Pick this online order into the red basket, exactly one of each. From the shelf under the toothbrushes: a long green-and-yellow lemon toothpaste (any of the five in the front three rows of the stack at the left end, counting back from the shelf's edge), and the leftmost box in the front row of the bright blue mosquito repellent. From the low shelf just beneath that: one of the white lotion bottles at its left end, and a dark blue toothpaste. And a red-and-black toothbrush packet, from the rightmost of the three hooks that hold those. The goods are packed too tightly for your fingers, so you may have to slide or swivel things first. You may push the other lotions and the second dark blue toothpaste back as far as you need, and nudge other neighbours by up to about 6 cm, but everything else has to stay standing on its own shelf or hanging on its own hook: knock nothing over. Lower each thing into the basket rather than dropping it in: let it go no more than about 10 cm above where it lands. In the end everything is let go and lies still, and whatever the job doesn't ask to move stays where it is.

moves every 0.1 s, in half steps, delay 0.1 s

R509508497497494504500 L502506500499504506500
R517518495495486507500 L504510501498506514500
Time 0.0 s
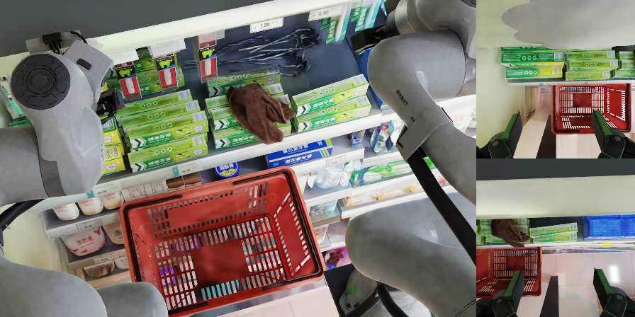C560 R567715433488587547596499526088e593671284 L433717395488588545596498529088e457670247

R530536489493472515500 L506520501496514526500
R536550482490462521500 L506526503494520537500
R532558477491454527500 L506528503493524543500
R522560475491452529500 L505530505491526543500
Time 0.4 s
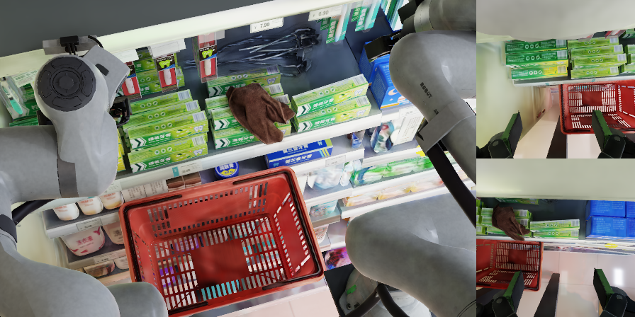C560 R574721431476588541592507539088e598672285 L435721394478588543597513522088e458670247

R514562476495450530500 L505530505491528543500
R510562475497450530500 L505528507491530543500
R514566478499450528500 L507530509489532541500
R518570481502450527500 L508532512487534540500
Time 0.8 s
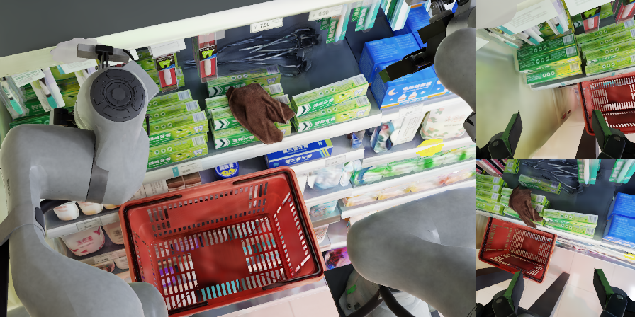C560 R578730428457584532580519557088e607674287 L436725394466584542594532511088e460671247

R523576484502450525500 L510534512486536536500
R529582487501452520500 L512536514484536534500
R528564493500462512500 L508528512488530524500
R531566495501464506500 L508530514486528522500
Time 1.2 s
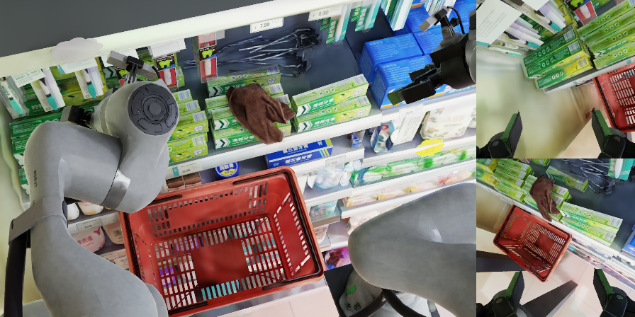C560 R581744424437575520558529576088e617676293 L437731395457580543586550493088e461670248

R534572494502460502500 L508532514484530520500
R534568494500464500500 L508530514485528518500
R534576494500462500500 L511536516483530515500
R534582494501458496500 L511538518483534515500
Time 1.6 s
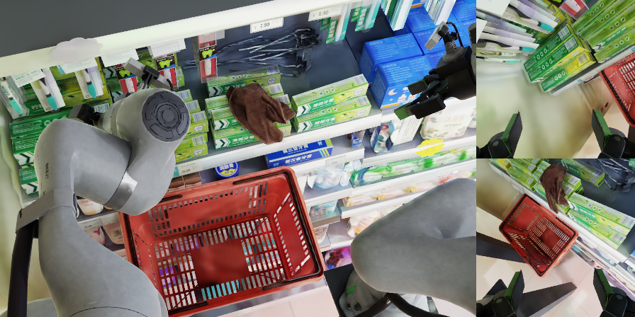C560 R584754423432573510544529585088e624675301 L438735396455579542580556479088e460667251

R529576495501462496500 L511536516484532513500
R527582495499460492500 L509542520482534513495
R527586495500456490500 L508548522480536511495
R525572494500462490500 L507542519482530509500
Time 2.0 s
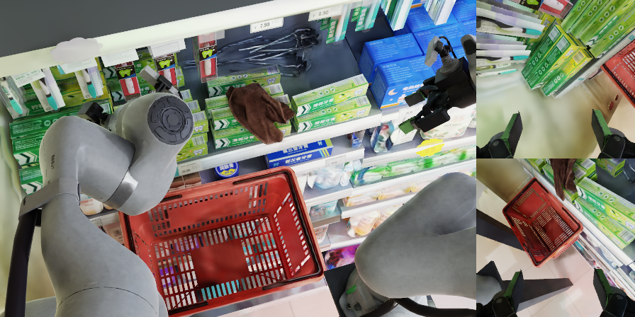C560 R587766422432573499528528592088e630673311 L439740398456579543571559463083e459663255

R525576496498458486500 L506550525479534505500
R525582494499454482500 L503556531477540504500e463444575
R525588494500448478500 L500568536475544502500
R523590496500446476500 L499578540474546498500
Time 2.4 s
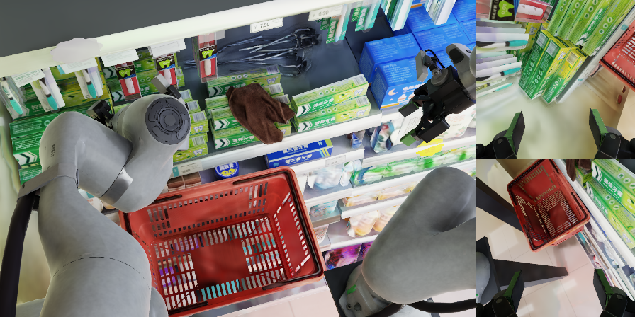C560 R588778421438577485510526596088e634672324 L439747402460582542561558446082e456657264

R522586500500446474489 L501588543474548496500
R522582504500448474489 L498590546475548494500
R521576506503448472482 L495590552479550492495
R521574506503448472492 L490588559481550491495
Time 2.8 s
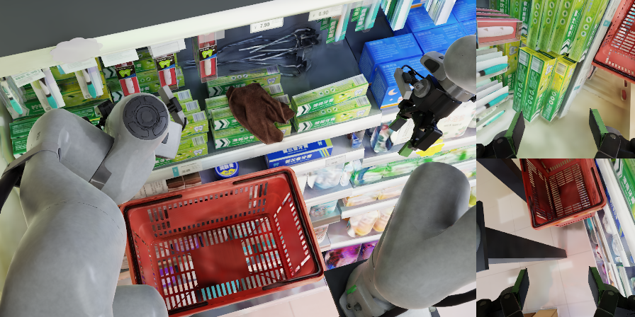C560 R589790421453583471488526596076e636671339 L440760407473587540547549427082e451649279

R519566505503450472485 L486582571487548492500
R517562507504452474492 L482578580489546492500
R517544507503462480492 L484560572493536495500
R517540507505464481492 L483556578496534497500
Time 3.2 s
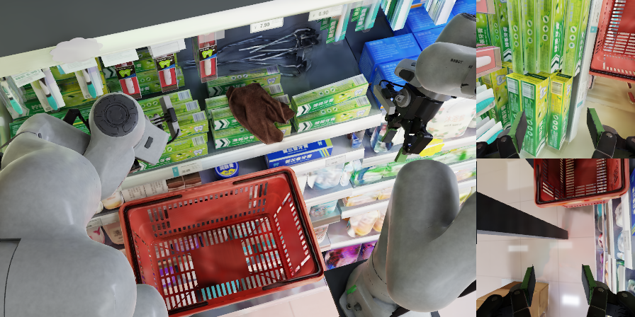C560 R589800421470588463470528591061e635671352 L439771414487591540532542415077e445645298

R517540509505462481492 L484554584500534498500
R517536507505466483493 L485546579502532498500
R511538508505462481491 L478554579504532501500
R510542512506458479492 L476560583506532501500
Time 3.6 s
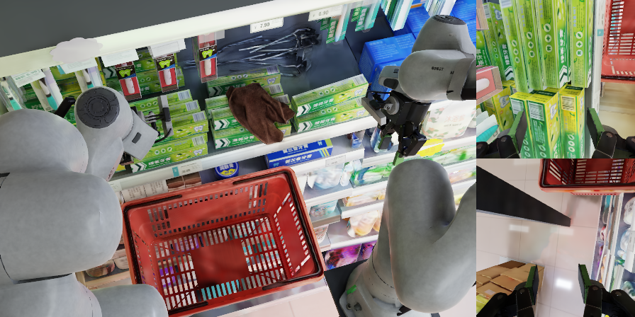C560 R590805422484591461458529586054e633671360 L437778423494591542520542412077e440645315

R510532512505466483492 L482548568504526501500
R508534514505464481492 L480544559504522503500
R509536516508460479493 L479538551504518503500
R507542517508454477486 L485522538506514503500
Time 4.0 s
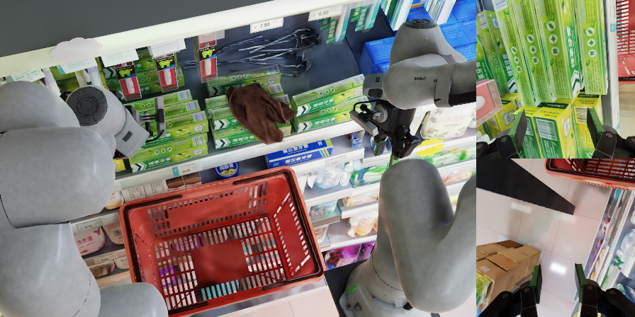C560 R589810422496592461446531578042e631671367 L435784430499590544511543411077e437648327

R501544516508452475492 L489510529504510503500
R497546518510452475485 L493502519504508503500
R493544519510454475491 L495498515504506503500
R489546518512454476484 L496496513504506503500
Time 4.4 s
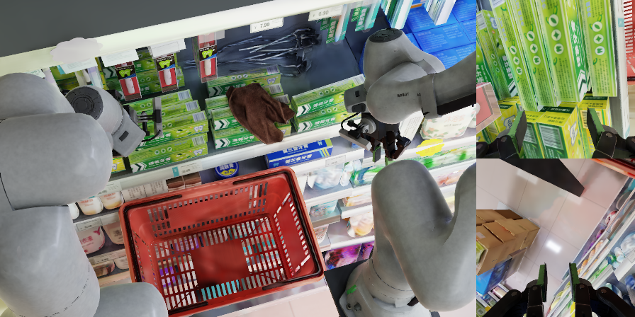C560 R589818425518593467430536562023e627672377 L434787433500590544509544411077e436650333

R487546518512454478492 L496496511502506502500
R481548515514454480485 L498498510
R478550512513456482492 L499500508
R472552511513456482485 L495504503
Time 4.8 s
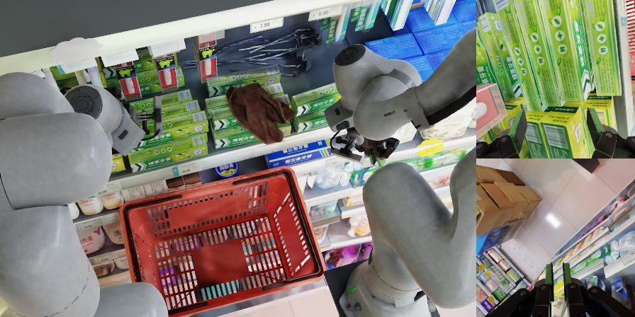C560 R588823428535591479422540548011e621674385 L434786434500589546507545411077e436650333

R468554511513456484492 L494504499
R465556512513456484493 L496504499
R465558512515456484500
R463560514517458485500
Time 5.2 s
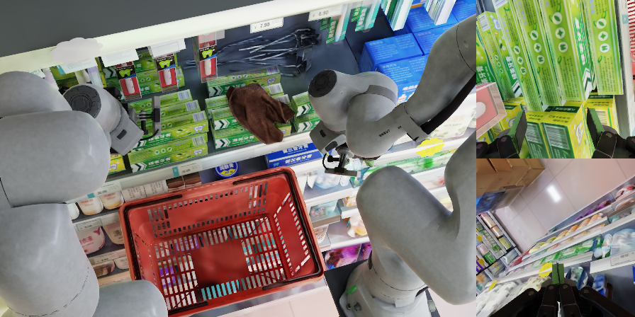C560 R585829431547588497416545531000e616677394 L434787434500589545506545411077e435650333

R463560514519458485500
R463560516520458487500
R463558516522458488500
R464558518524460488500
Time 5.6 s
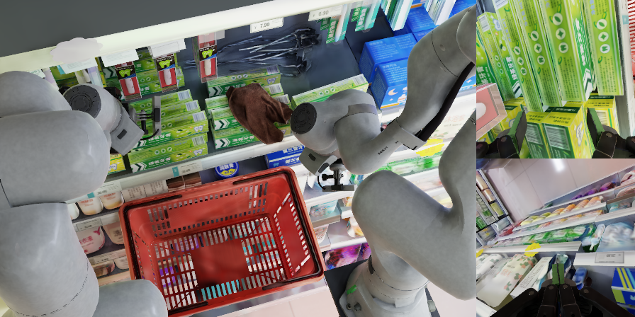C560 R580835435552584518415550515000e612683402 L434787434500589545506545411077e435650333

R464558518526460488500
R464558520528460491500
R462558520530460493500
R462554520529462495500
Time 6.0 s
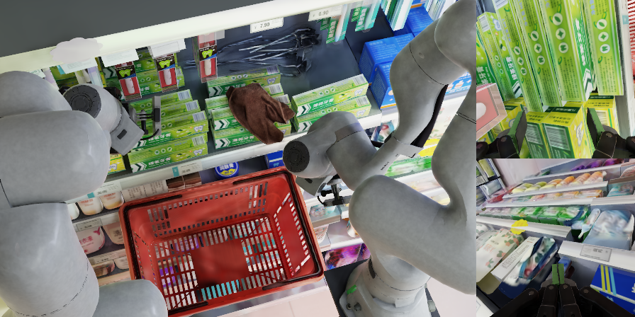C560 R575843440549575544416554501000e606692410 L434787434500589545506545411077e435650333

R463548516527466498500
R468540511522474500500
R470534509520480501500
R472528509518482503500
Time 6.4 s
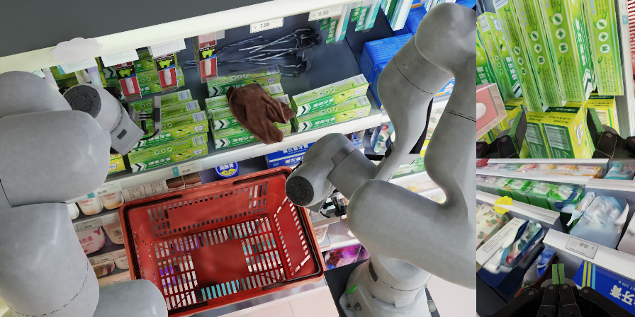C560 R571848442543569558417556495000e602698414 L434787434500589545506545411077e435650333

R474526508516484503500
R477524506514486502500
R481520503512490502500
R479520503511490504500
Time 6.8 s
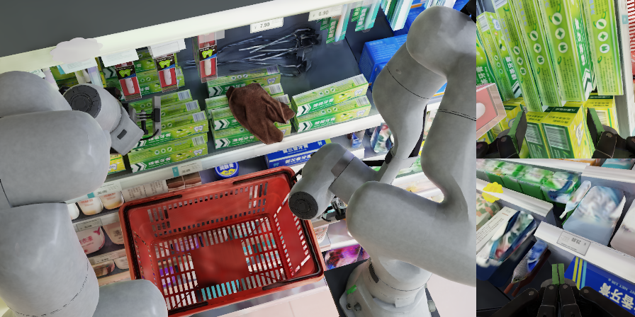C560 R569850443537565566418556491000e600702416 L434787434500589545506545411077e435650333

R477520502513490504500
R482520501511492504500
R486518498508494503500
R489516496506496503500e486520510
